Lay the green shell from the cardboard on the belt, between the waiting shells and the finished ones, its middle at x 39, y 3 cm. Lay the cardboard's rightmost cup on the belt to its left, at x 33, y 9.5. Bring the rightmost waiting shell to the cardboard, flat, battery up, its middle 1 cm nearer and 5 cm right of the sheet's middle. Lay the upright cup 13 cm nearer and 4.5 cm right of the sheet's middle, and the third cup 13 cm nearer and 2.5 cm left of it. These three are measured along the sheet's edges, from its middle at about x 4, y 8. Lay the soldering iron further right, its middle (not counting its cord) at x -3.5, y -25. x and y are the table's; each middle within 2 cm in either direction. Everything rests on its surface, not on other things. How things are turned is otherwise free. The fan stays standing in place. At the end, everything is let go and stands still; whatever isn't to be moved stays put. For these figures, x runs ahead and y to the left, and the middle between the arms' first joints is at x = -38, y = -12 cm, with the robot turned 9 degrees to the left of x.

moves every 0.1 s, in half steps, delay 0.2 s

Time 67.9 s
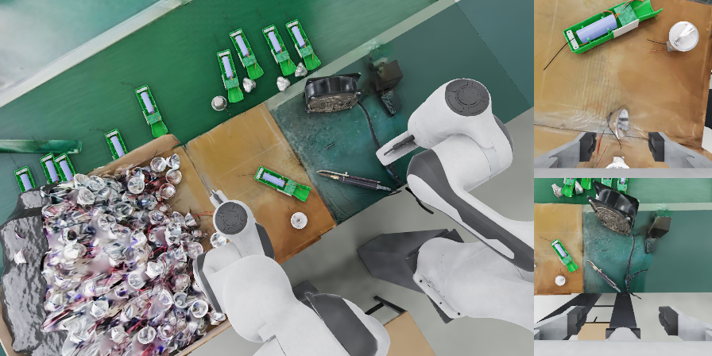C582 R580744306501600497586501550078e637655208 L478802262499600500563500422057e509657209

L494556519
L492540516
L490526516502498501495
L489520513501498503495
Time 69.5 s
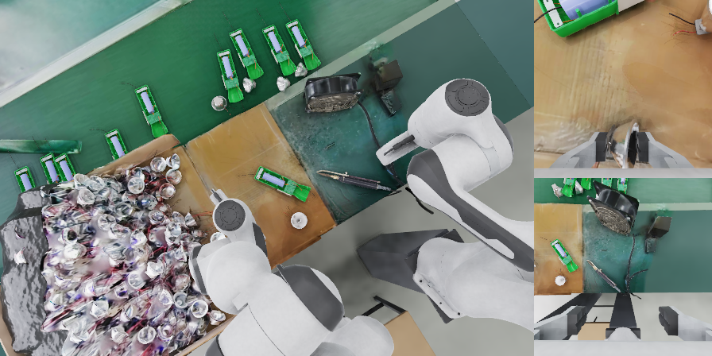C582 R580744306501600497586501550078e637655208 L477812264500600500563500423030e501664217

L500466500
L511434498
L522404493
L547402480
L570412462
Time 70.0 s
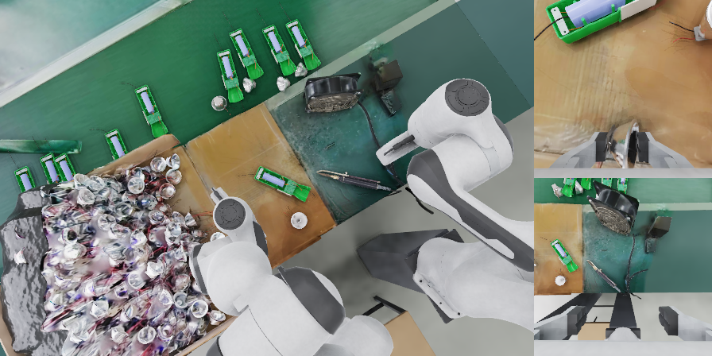C582 R580744306501600497586501550078e637655208 L478809267501600501564500424030e504661215

L583432448
L594458441
L596478442
L591490444
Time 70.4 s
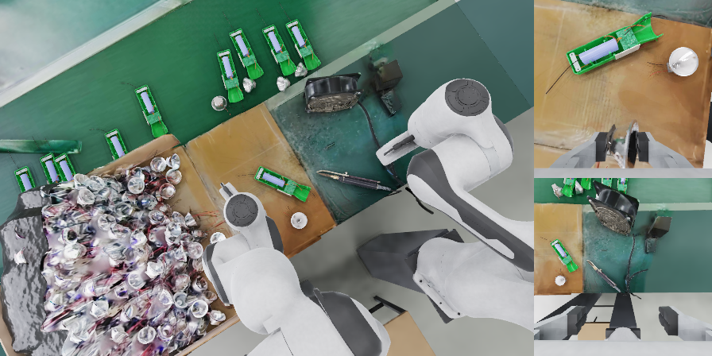C582 R580744306501600497586501550078e637655208 L489799266501600502565501424030e513656209

L577510454
L560524461
L543530468
L531534472
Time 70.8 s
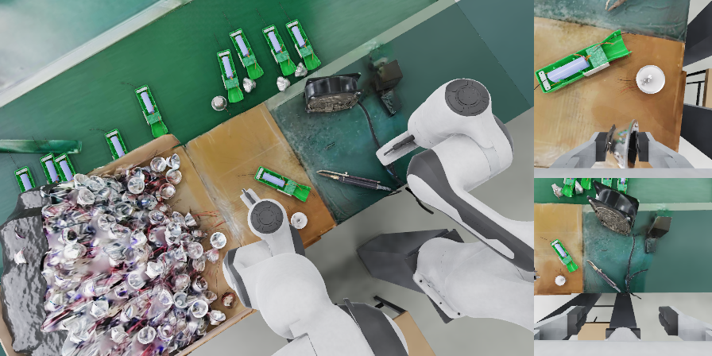C582 R580744306501600497586501550078e637655208 L501800262500600500563500422030e518654208

L524532479
L518530483
L510526489
L504522493
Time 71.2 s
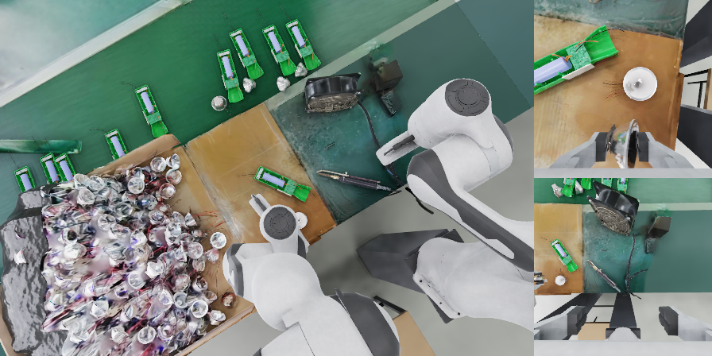C582 R580744306501600497586501550078e637655208 L504805259500600500563500423030e516656211

L501520496
L501520498
L501520498
L502516501
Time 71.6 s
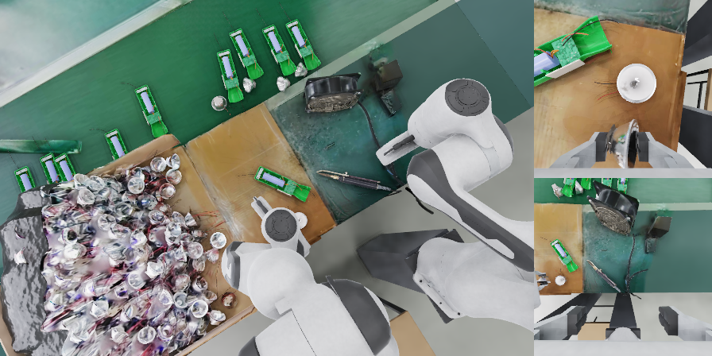C582 R580744306501600497586501550078e637655208 L505808259500600500563500423030e514658215

L502510501
L502504501
hold
hold
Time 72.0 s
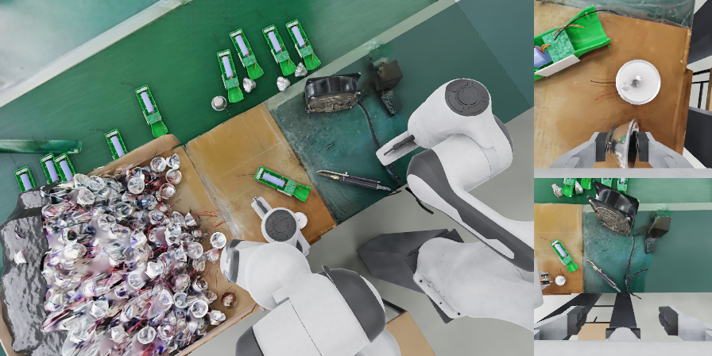C582 R580744306501600497586501550078e637655208 L505810259500600500563500423030e514659218

hold
R494518494500492500472 L501502498
R485534489501486498472 L501506498
R473560480503474499486 L501506498500500500521
R464582475502468501507 L503506499500500500521
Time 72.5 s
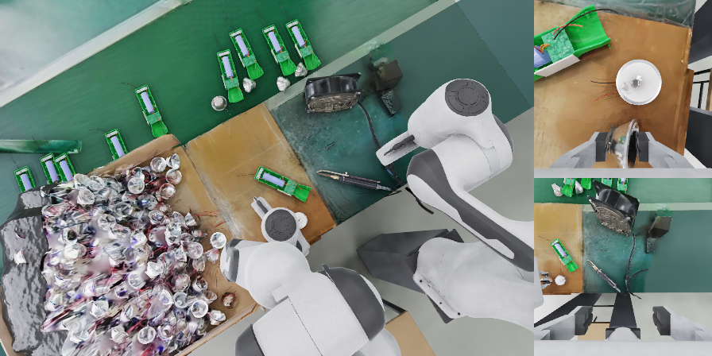C582 R580744306501600497586501552043e637655209 L505810259500600500563500423030e514659219

R462590474500466500500 L502506501501500498514
R462596474498464499500 L502492501
R460598476498462499500 L502478501
R459598478498462499500 L500466500
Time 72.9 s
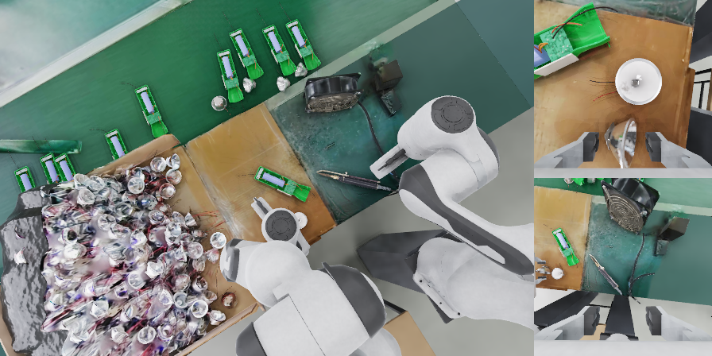C582 R576755301501600499577500564050e637654212 L505811259500600500563500423050e513659218

R459602478498462499500 L493442496497498501529
R459604478498462499500 L489418490497500503529
R461604478498462499500 L487402483496504505516
R462604481498462499500 L479390468497506508500
